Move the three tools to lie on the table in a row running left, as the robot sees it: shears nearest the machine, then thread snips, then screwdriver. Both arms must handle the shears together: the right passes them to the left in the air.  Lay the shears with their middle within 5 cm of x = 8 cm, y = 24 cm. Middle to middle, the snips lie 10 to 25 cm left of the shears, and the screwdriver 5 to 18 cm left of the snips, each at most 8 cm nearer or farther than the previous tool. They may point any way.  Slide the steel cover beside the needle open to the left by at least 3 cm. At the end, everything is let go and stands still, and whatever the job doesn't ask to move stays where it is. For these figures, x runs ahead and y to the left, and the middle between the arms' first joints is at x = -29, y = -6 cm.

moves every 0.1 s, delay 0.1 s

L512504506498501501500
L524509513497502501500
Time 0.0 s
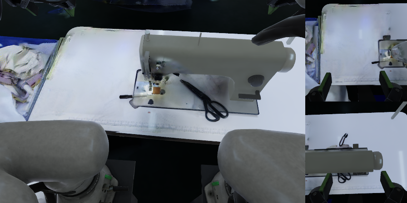C560 R582584357504588548600500491091e556540209 L438587366503590544600500493090e446539217

L536513519495502501500
L544515524495502501500
L548514527494502500500
L538509523496501499500
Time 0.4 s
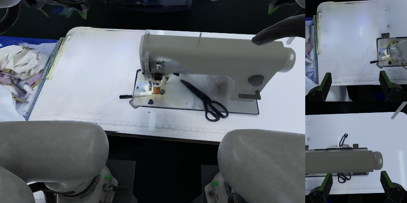C560 R582584357504588548600500491091e556540209 L446592369501592540599503490090e446534222

L538509523496501499500
L540510523496501499500
L546512524495502499500
L538510520496501499500
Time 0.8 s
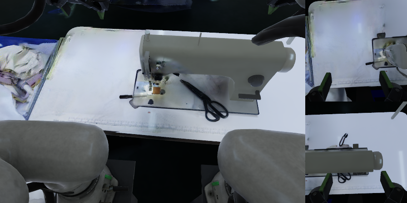C560 R582584357504588548600500491091e556540209 L455596374501593536599504486090e446527231

L540511521495501499500
L541512521495501499500
L546514523495501499500
L539511519496501499500
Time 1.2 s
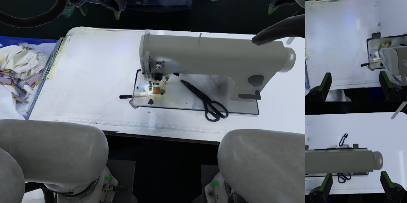C560 R582584357504588548600500491091e556540209 L464600378500595531599505484090e446522240

L540513520496501499500
L542514520495501499500
L547516521495501499500
L539513518496501499500
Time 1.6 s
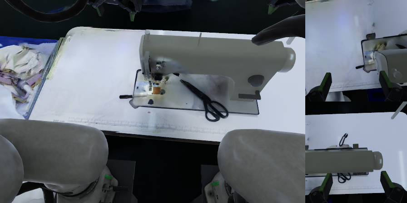C560 R582584357504588548600500491091e556540209 L475605383499597526598506480090e448517252

L540514518496501499492
L541516518495501500492
L546518519495502500495
L538514516496501500500
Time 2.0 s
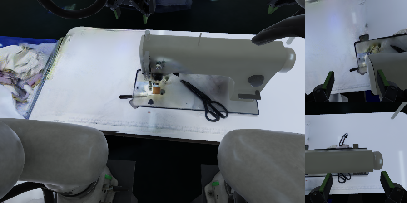C560 R582584357504588548600500491091e556540209 L485610386499598521597506477082e450514263

L538515517496501500500
L538517518496502501500
L542519519495502502500
L534515516496502502500
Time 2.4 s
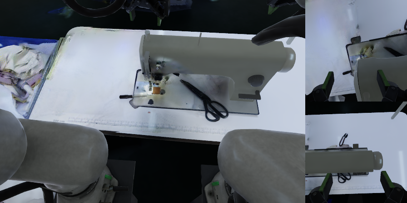C560 R582584357504588548600500491091e556540209 L494615389500599517597504474083e452513272

L536517516496502502492
L536518515495502503492
L540520515495502503494
L533515512495501503500
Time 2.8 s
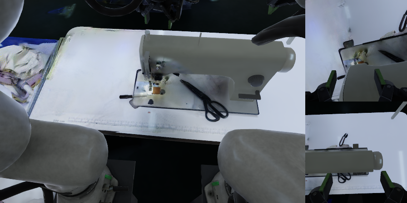C560 R582584357504588548600500491091e556540209 L504620393500599513595504470074e455514284

L534517512495502503495
L535518512494502503495
L539520512494503504500
L532516510495502503500
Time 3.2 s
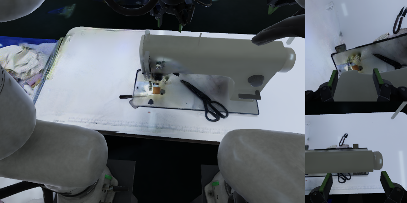C560 R582584357504588548600500491091e556540209 L514626396499600508594504467070e457516296

L533518510495502503495
L534519511494502504495
L538521511494502504500
L532517510495501504500
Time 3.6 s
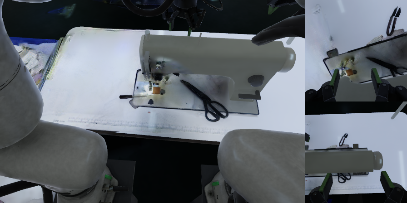C560 R582584357504588548600500491091e556540209 L525634398497600502592503462064e461520308

L533519510495502503495
L534520510495502504495
L538522511494503504500
L531517509496502504500
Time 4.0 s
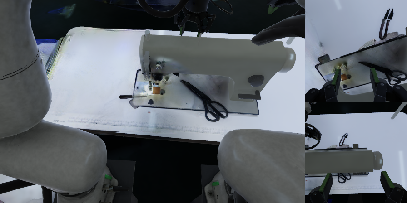C560 R582584357504588548600500491091e556540209 L535640400496600497591503458059e466526318

L532519510495502503494
L533521510495502503494
L537524510495503504500
L530519509496503504500
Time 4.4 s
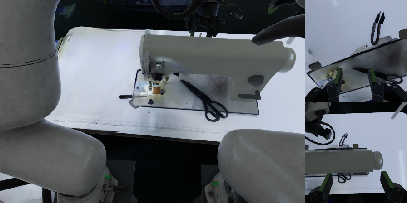C560 R582584357504588548600500491091e556540209 L544647401495600492589501455053e471534326

L531522509496503504494
L531524509496503504494
L532525510496503504500
L527521509496502503500
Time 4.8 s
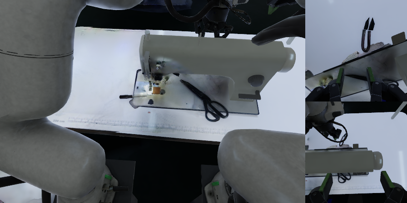C560 R582584357504588548600500491091e556540209 L552653401493599488588500452047e476542332

L521521509497502503500
L515520508498502503500
L511517507499502503500
L508515506500502503500
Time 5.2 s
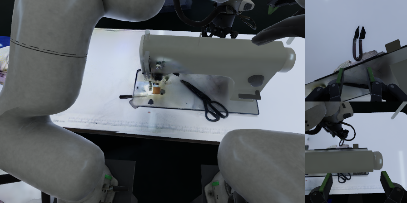C560 R582584357504588548600500491091e556540209 L560661402493598484587498450047e482552337

L506511505500502503500
L504508505500502504500
L503506505500502504500
L503505505500502503500
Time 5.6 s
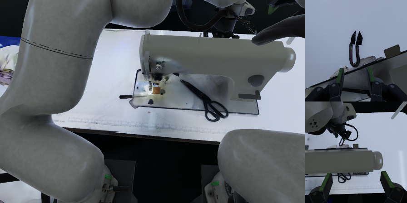C560 R582584357504588548600500491091e556540209 L563666402492598482586498450047e485557339

L503506504500502503500
L502506504500503503500
L501503504501503503500
L500500504501503503500
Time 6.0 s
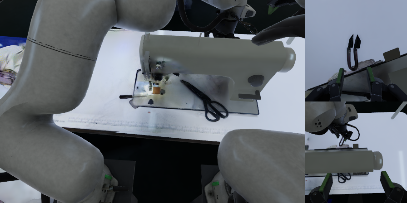C560 R582584357504588548600500491091e556540209 L564669402492598481586498450047e486560340

L498498504501502503500
L497497504501502503500
L497497504501502503500
L497497503501502503500
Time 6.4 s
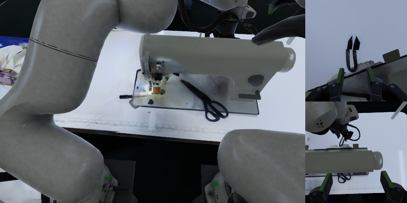C560 R582584357504588548600500491091e556540209 L565670402491598481586498449047e487561340

L498497503501502502500
L499498502
hold
hold
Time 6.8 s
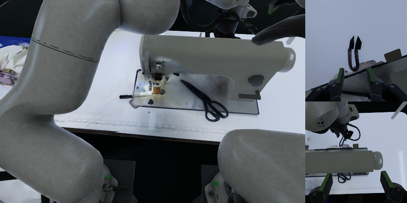C560 R582584357504588548600500491091e556540209 L565669403489598482585500448047e488562340

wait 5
L498509498
L496516498
L494522497
L495523498
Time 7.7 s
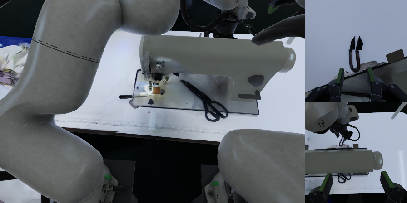C560 R582584357504588548600500491091e556540209 L563671403488598481585501448047e488562340

L497518498
L498514498
L499511498
L499511498
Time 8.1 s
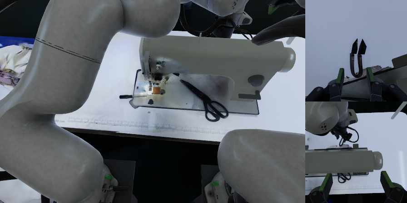C560 R582584357504588548600500491091e556540209 L562676402487597481585501448047e488565341

L499511498
L499511498
L499510498
L500509499
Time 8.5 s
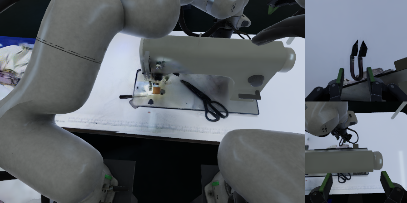C560 R582584357504588548600500491091e556540209 L562678402487597481585501448047e488565341

L500507499
L500505499
L500504499
L501503500
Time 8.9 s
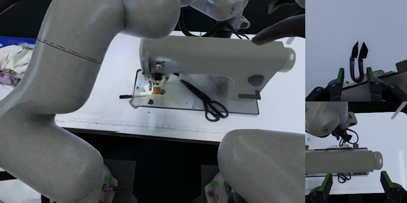C560 R582584357504588548600500491091e556540209 L562680402487597481585501448047e488566341

L501502500
L501502500
L499502499
L498500498
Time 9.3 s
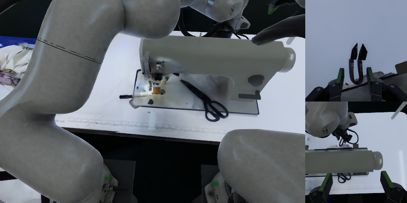C560 R582584357504588548600500491091e556540209 L562680402488598482585500447047e488566341

L498498499
L498496499
L498496499
L498497499
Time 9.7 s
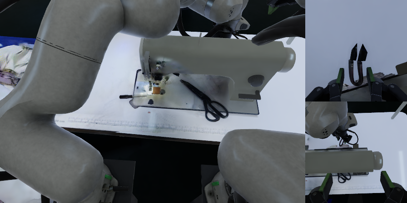C560 R582584357504588548600500491091e556540209 L562681402489598482585500447047e488565341

hold
hold
hold
hold
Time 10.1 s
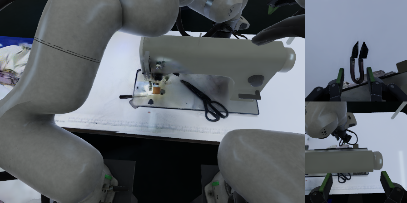C560 R582584357504588548600500491091e556540209 L562680402489598482585500447047e487564341

hold
L502501500500500500460
L502501500500500500460
L502501500500500500460
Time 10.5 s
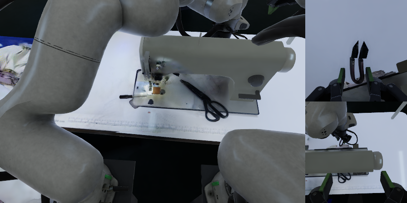C560 R582584357504588548600500491091e556540209 L561680401489598482585500447039e487564341

L502501500500500500466
L502501500500500500470
L502501500500500500470
L502501500500500500470
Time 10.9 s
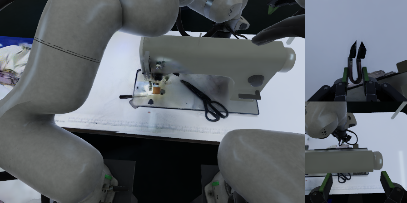C560 R582584357504588548600500491091e556540209 L562680401489598482585500447030e487564341

L502501500
L501501500
L501501500
L501501501
L501496501
L501492501
L501482501
L500471501
L499472500
L497478498
L496486496
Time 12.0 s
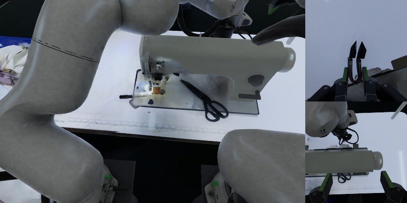C560 R582584357504588548600500491091e556540209 L563676403490598484585500447030e487562340

L495492494497499501490
L495494493497499501490
L495494493497499501490
L496494494
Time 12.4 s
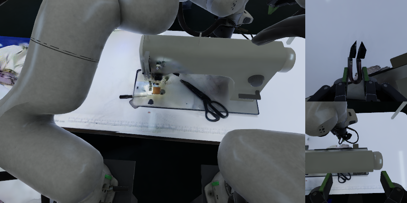C560 R582584357504588548600500491091e556540209 L563674403489598484585501447030e487561340

L497494496
L498496497
L499498498
L499500498
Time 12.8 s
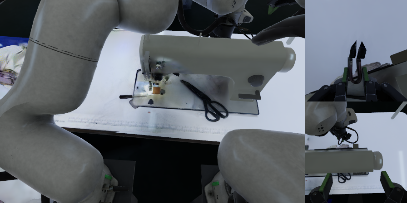C560 R582584357504588548600500491091e556540209 L562673402488598483585501447030e487561340

L500501498
hold
hold
hold
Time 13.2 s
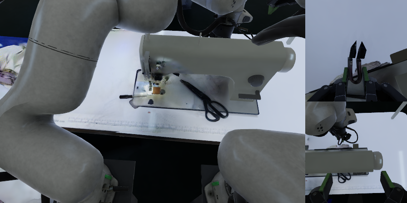C560 R582584357504588548600500491091e556540209 L562673401489598482585500448030e486560340

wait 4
L486500502
L473500503500499500490
L460499504500498500490
L453498504500498499490
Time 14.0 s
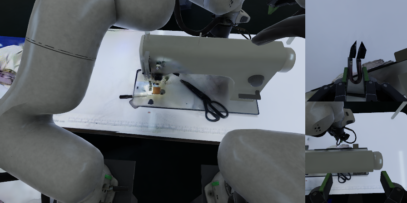C560 R582584357504588548600500491091e556540209 L559673401488598481586500448030e485559340

L450498503501498498490
L463498501
L463498499501500499490
L462498498501500499490
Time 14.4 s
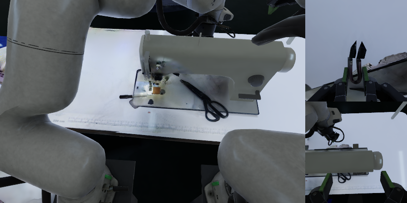C560 R582584357504588548600500491091e556540209 L545673403489597480588500453030e478553340

L458498498501500499490
L467499500
L464498500502500499490
L462498500502500498490
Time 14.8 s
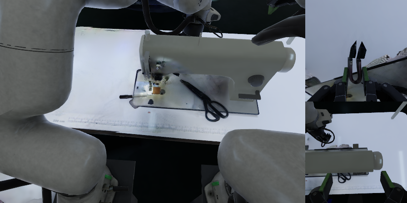C560 R582584357504588548600500491091e556540209 L534672402489597479589500455030e472547338

L457498499502499498490
L467498500
L465497499
L464497498502500499490
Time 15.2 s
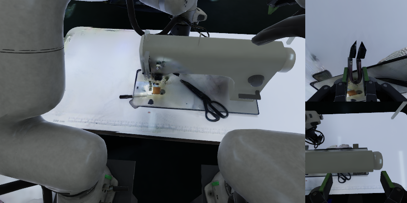C560 R582584357504588548600500491091e556540209 L521672401490597478591500458030e467542336

L460497498
L469497500502500499490
L468497499502500498490
L466497498502500498490
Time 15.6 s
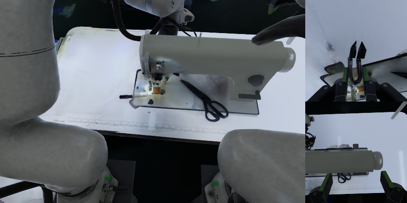C560 R582584357504588548600500491091e556540209 L510672400490597478592500460030e463538334

L460497497502500498490
L469497499
L468497499502500498490
L466496498503500498490
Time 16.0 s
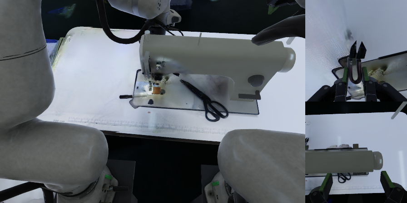C560 R582584357504588548600500491091e556540209 L498672398491597477593500463030e458534331

L461496497503500498490
L471496499
L469496498502501499490
L468496497502500499490
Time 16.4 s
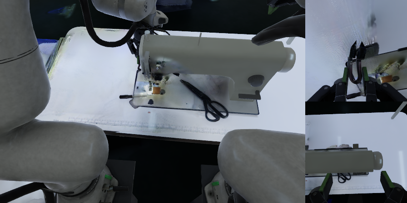C560 R582584357504588548600500491091e556540209 L487672396492597477594500465030e455531328

L462496496
L471496499503501498490
L469496499503501498490
L468495498503500498490
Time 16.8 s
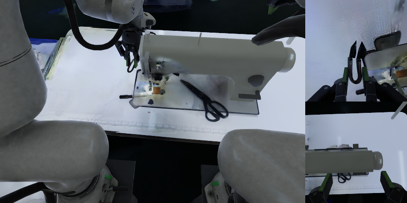C560 R582584357504588548600500491091e556540209 L475672393492597477595500468030e451528325

L462496496503500499490
L472496499503501499490
L470496498503501499490
L468495497503501499490
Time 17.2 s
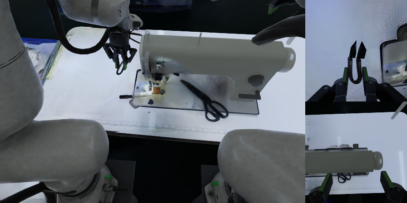C560 R582584357504588548600500491091e556540209 L464672390493597477596500471030e448526321

L462495496503500499490
L471496499503501498490
L470496499503501498490
L468496498503501499490
